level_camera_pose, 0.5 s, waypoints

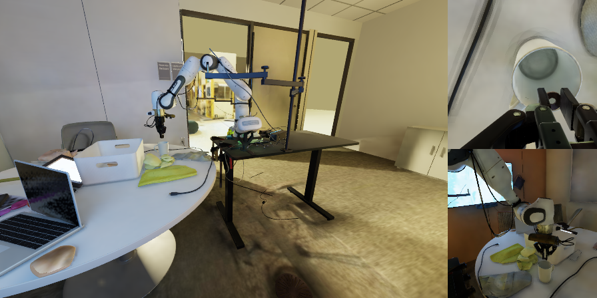R -498 287 1268, 0 100 0, 73 0 -69, 17. Camera 445, 0 30 96, 100 0 0
R375572567500600500573500431017

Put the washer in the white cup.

R376577568500600500573500431000
